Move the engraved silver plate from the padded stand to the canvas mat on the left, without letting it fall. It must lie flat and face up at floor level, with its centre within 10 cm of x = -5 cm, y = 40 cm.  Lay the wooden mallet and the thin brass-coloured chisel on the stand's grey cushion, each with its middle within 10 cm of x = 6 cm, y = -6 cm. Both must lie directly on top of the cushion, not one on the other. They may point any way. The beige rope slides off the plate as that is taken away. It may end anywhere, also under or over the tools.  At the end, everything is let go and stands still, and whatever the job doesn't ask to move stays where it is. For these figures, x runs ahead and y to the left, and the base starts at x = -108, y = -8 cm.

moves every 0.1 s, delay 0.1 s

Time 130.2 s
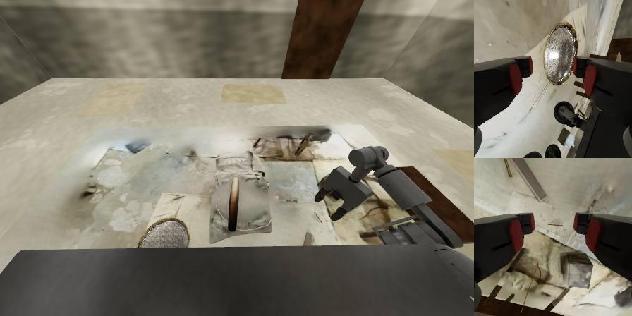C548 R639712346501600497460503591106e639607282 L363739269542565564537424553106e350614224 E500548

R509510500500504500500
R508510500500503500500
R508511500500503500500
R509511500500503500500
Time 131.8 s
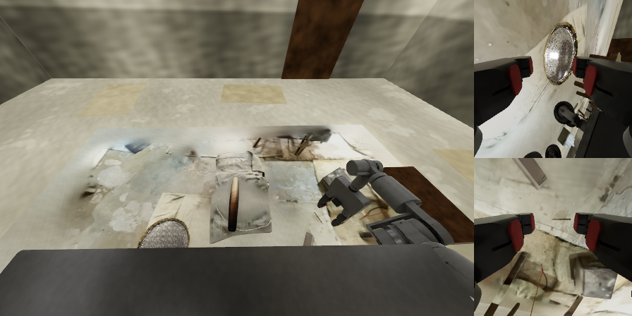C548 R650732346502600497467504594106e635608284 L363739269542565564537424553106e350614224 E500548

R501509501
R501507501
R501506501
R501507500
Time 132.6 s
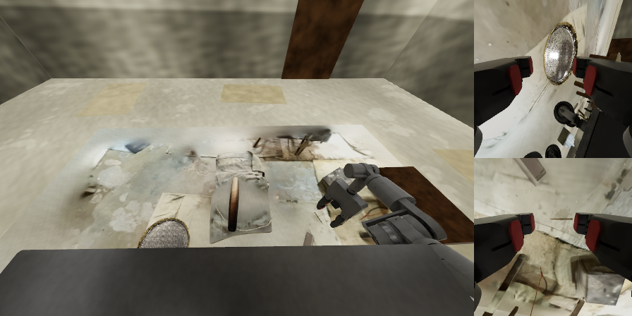C548 R651738346502600497467504594106e633607287 L363739269542565564537424553106e350614224 E500548

R501504501
R501504501
R500504501
R500504500
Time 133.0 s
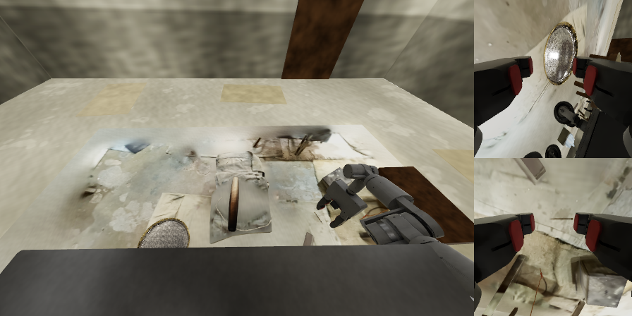C548 R651740346502600497467504594106e632607288 L363739269542565564537424553106e350614224 E500548

R501504500
R501504500
R500504500
R500504500
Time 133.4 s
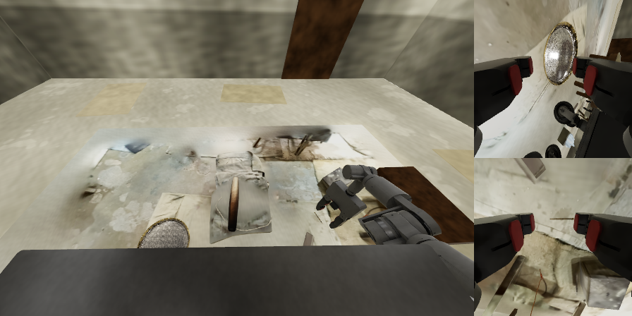C548 R652742346502600497467504594106e630606289 L363739269542565564537424553106e350614224 E500548

R501503500e495495508
Re496496506
Re497497505
Re497498504
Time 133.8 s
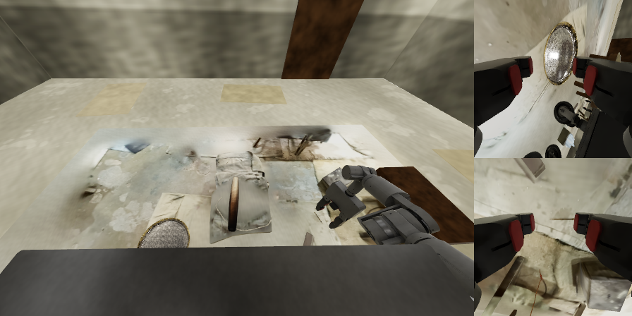C548 R652743346502600497467504594106e630605290 L363739269542565564537424553106e350614224 E500548

Re497498504
Re497498504
Re497498504
Re497498504
Re497498504
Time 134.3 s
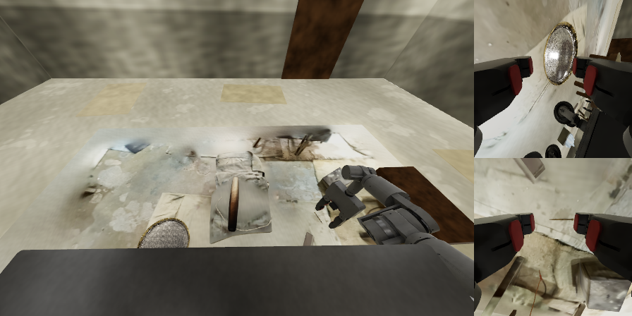C548 R651743346501600497467503594106e629604291 L363739269542565564537424553106e350614224 E500548

R500505500e490491513 Le499498495
R501509501e483485522 Le499498495
R501510500e483488520
R499508505
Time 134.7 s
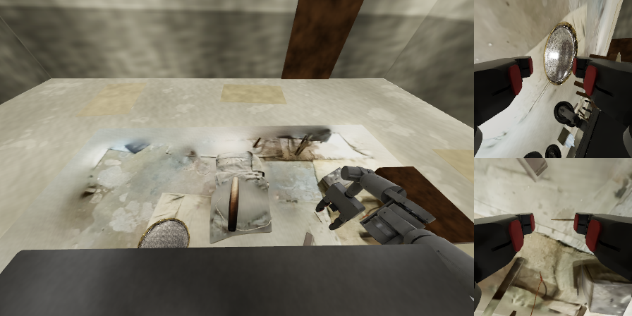C548 R653746345502600497467503594106e626602295 L363740268542565563538424553106e350614224 E500548

R500509501 L499500502
R501510501e502494507 L501501502e500494482
R501506500e504489508 L504496505e500489479
R494510498498498501500e505498506 L509496504e504507509
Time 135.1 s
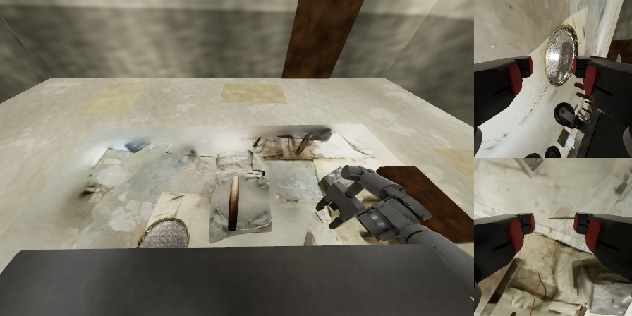C548 R656747344503600498468503595106e626601295 L362739264540566564537425555106e351615224 E500548

R491511499498497501500 L510497505e504511515
R492509501 L504496511e505516520
R500505501 L504493509e505511513
R501505501e505505498 L501493510
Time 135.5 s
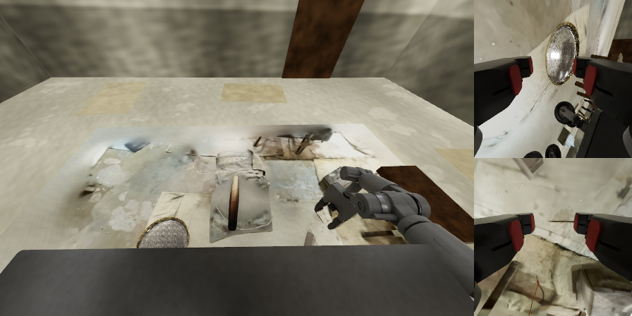C548 R652749344501600496466504594106e626601296 L364738264541565563536424555106e351616227 E500548

R502504502e502505497 L503495506
R501504501 L503494507
R501505500 L503495503
R501505501 L502497502
